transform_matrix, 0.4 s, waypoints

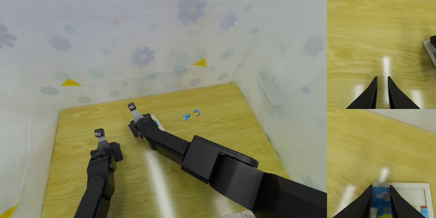R 513 142 38, 52 35 -78, 57 -82 0, 27. L 389 242 67, 62 18 -77, 28 -96 0, 17. Base. Camera 218 24 678, 50 -1 -87, 0 -100 1
right matrix: 0.638 0.568 0.520 0.513 0.444 -0.823 0.354 0.142 0.629 0.005 -0.777 0.038; gripper: 0.027
left matrix: 0.737 0.279 0.616 0.389 0.212 -0.960 0.180 0.242 0.642 -0.002 -0.767 0.067; gripper: 0.017
base: 0.000 0.000 0.000

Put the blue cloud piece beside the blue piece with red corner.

right matrix: 0.737 0.227 0.636 0.561 0.182 -0.974 0.137 0.001 0.651 0.015 -0.759 0.042; gripper: 0.024
left matrix: 0.738 0.278 0.615 0.389 0.211 -0.961 0.181 0.241 0.641 -0.004 -0.767 0.067; gripper: 0.016
